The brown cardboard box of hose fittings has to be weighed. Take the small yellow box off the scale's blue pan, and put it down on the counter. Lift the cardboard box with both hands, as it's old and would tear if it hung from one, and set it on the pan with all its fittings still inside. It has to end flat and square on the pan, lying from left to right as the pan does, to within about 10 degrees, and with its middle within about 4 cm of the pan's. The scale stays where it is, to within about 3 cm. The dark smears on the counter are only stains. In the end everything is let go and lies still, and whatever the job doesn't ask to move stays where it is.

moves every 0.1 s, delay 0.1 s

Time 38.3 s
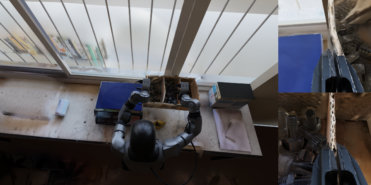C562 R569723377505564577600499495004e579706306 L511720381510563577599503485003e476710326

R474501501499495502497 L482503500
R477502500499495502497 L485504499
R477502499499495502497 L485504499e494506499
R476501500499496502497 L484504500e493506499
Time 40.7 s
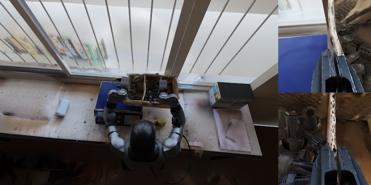C562 R534723381503564576600500497005e560712320 L476719384508563577599504486003e453710323

R474501499499496500497 L481506498497501499498e483494492
R477501499500496500497 L485507498497501498498e484494492
R477501499500496500497 L485507498497501498498
R477500499500496500497 L485506498497501498498
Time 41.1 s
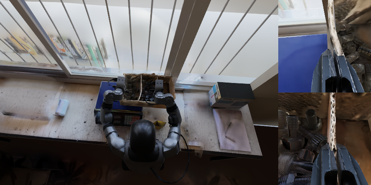C562 R529723381502565576600501497005e555713321 L470720385508563577599504486003e448708321

R475500499500496499497 L482505498497501499498
R474501498500496499497 L482506497497501499498
R474502498500496500497 L481507497497501499498
R474501498500496499497 L481507497497500498498
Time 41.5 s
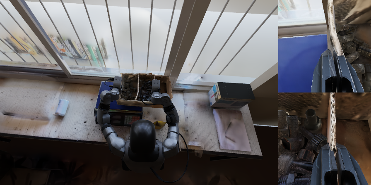C562 R524723381502565576600501497005e552713322 L465719385508563577599505486003e445706319

R474501498500496499497 L481507497497500498498e485491489
R477501498500496499497 L483507496496500498498e486490489
R477501498500496499497 L484508496496500498498
R477500499500496499497e480501501 L485507497497500497498
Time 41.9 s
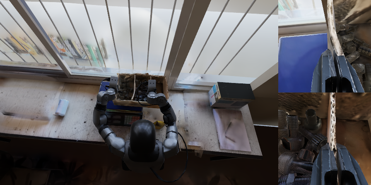C562 R518723381501565576600501498005e547713323 L460719385508563577599506485003e441704316

R474500498500496499497e478501501 L481506497497500497498
R475499498500496499497 L481506497497500497498
R475498498501496499497 L482506497497500496498
R474498498501496500497 L480505496497499496498
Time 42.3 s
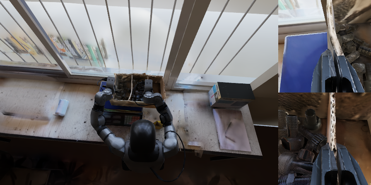C562 R512724381502565576600500498005e542713324 L454720385508563577599506485003e439702314

R473499498501496500497 L480505496497499496498
R476499498501496499497 L482505497497499496498
R476499498501496499497 L482505496497499496498e493492491
R475499497501496499497 L481505496497499496498e493492491
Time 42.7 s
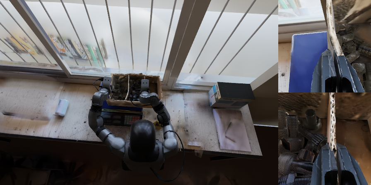C562 R507724381501566575600501498004e538712324 L449720384508564577599506485003e437700312

R474499497501496499497 L480506495497498496498
R475499497501496499497 L481506496497498495498
R474498497502496499497 L480505496498498496498
R473498497502496499497 L479504496498498496498
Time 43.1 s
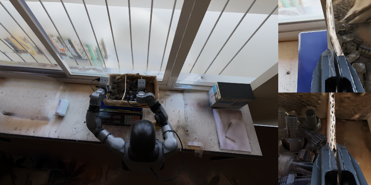C562 R501724381501566575600501498004e534710324 L442720384507564576599506485003e435698310

R473498497502495499497 L478504496498498496498
R475498497502495499497 L481504496498499496498
R475500497502495499497 L481506496498499496498
R476502497502495499497 L481508495498498496498
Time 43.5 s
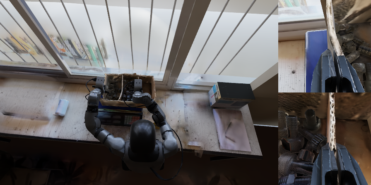C562 R496724382501566575600501498004e530708324 L438720384507564576599507485003e435697309

R476502497502495499497 L482508495499498495498
R477501496502495498497 L483507496499498495498
R478502496502496499497 L484507496499498495498
R480502496502496499497 L485507496499498496498
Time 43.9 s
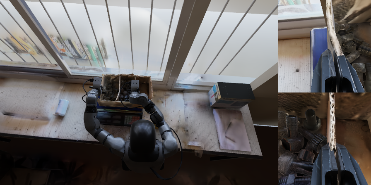C562 R491726381500567575600501498004e527707323 L433722384507565576599506486003e434697308

R481501497503495499497 L486506496499498496498
R481500497502495499497 L487506496499498496498
R482500497502495499497 L488506496499498496498
R483500496502495498497 L488505496499499496498
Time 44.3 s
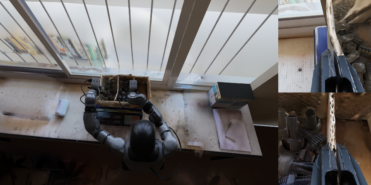C562 R488727382500567575600501499004e525706323 L430723383506565576599506486003e434697308

R483499496503496499497 L489505496499499496498
R484499496503495499497 L489505496499498496498
R485498497503495499497 L490504496499498496498
R484498497503495498497 L490504496499498495498
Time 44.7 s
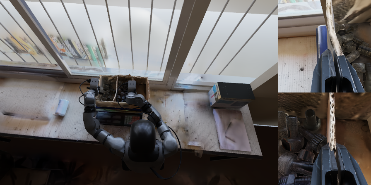C562 R486728381500567575600502498004e523706322 L428724384507565576599506486003e434697308

R485498496502495498497 L491504495499498496498
R486499497503495498497 L492504496500498496498
R487500496503496499497 L493505496500498496498
R487500496503496499497 L493506496500499496498
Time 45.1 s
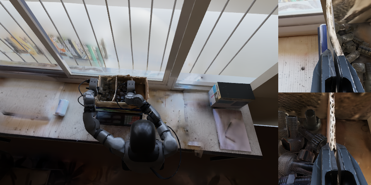C562 R485729381500567574600501499004e522705322 L426725383507565576599506486003e434697308

R487501496503495499497 L493506496499498495498
R487501497502495499497 L493506496499498495498
R487502497502495499497 L493507496499498496498
R488503496502495499497 L493508495499498496498
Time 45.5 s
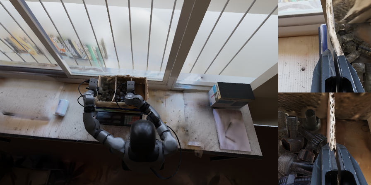C562 R484729382500566575600501498004e522705322 L426726384507565576599506486003e434698308

R488503496502495499497 L494508495499498496498
R488502496502495499497 L494506495499498496498
R489502496502495499497 L495505495499498496498
R489502496502495499497 L495504495499498496498
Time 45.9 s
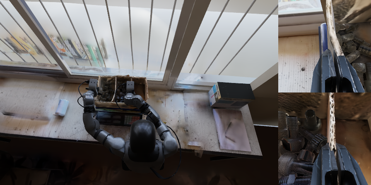C562 R484730382501566575600501498004e521705321 L425727384507565576599506486003e433698307

R489501496501495499497 L495504495499498496498
R489501496501495499497 L495504495499498496498
R489502495501495499497 L496503496499499497498
R492501497501496500497 L497502497
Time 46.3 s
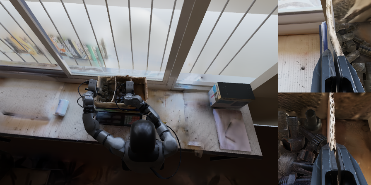C562 R483730382500565576600500500004e521705321 L425728383507565576599504487003e433699307

R494500497 L498500499
R495500497 L500500500
R496500498
R497500498
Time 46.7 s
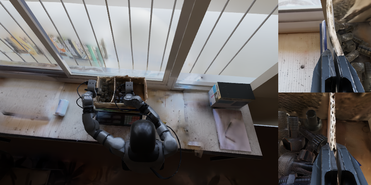C562 R482730381499564577600500501005e521706321 L424728382508565575599502488003e433699307

R497500498
R497500498
R497500499
R498500499
R498500499
R498500499
R498500499
R498500499
R498500499
R498500499500500500529 L500500500500500500530
R498500499500500500529 L500500500500500500530
R502500500500502500518 L498500500500499501519
R510500504500505499500 L491499498500496502500
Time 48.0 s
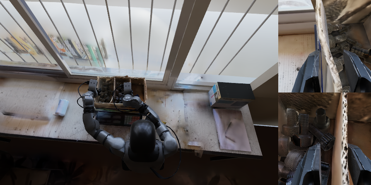C562 R478730380494564576600501507033e520706321 L427728383512565575599500484032e433699307

R511500505500505498500 L491499497500496502500
R511501505500505498500 L493500498499497502500
R510502504499504498500 L496501498
R509496502500503499500 L496496497
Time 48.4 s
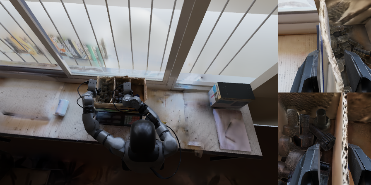C562 R478730380495564576600501506033e520705321 L426727383510564576599501486032e433698307

R507490499501502499500 L495491495
R503485496502501500500 L496487494
R503485496502501500500 L496487494
R503484497502501500500 L499487494
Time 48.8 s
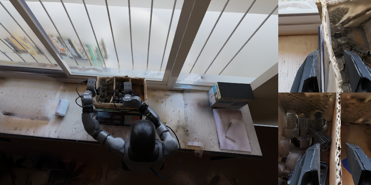C562 R479726379496563577600501504033e520705321 L425722382509564576599501487032e433696307

R503489498 L499493496
R503489497503500500500 L498494495
R504488495506500500500 L499492494
R504486493507500500500 L499489493
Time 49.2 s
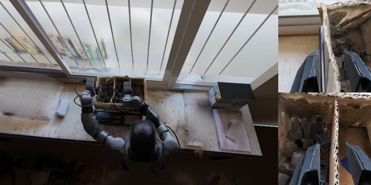C562 R479721378496561579600501504033e521705321 L424719381509565576599501487032e433694306

R504486493507501499500 L500490493
R503488494506501499500 L500492494
R503491492507501500500 L499493493
R503492490508501500500 L499494492
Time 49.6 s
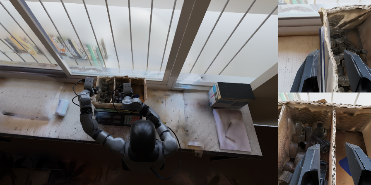C562 R480716375496554584600501504033e521708321 L424715378509564576599501487032e433692305

R503490488509500500500 L499493491
R503489489509501500500 L500494491
R505492495506502500500 L501497495
R511494504504504499500 L502500498
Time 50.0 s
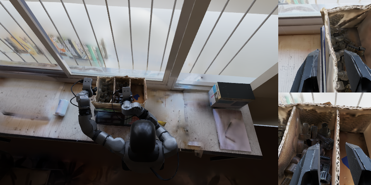C562 R478713370493546588600502507033e518713318 L423712376508565576599501488032e432691303

R507500504 L502500500
R503503501 L502501500
R503503501 L502501500
R503503501 L501502500
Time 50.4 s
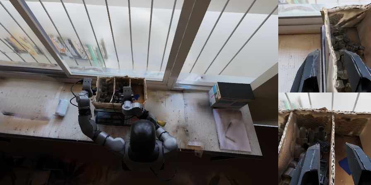C562 R480712371495544590600502505033e518714317 L424712375509565576599501488032e432691303

R502502501
hold
hold
hold
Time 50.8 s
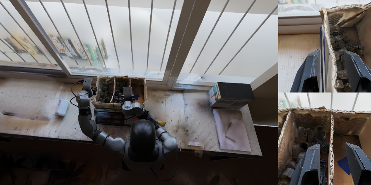C562 R480713371496544590600501504033e518715317 L424712375509565576599501487032e432691303

hold
hold
hold
hold
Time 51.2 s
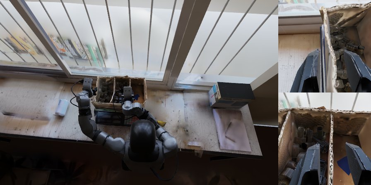C562 R480713371496544590600501504033e518715317 L424712375509565575599502487032e432691303

hold
hold
hold
hold
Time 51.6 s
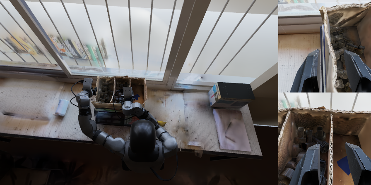C562 R480713371496544590600501504033e518715317 L424712375509565575599502487032e432691303

hold
hold
hold
hold
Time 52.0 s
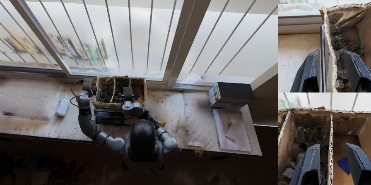C562 R480713371496544590600501504033e518715317 L424712375509565575599502487032e432691303

done
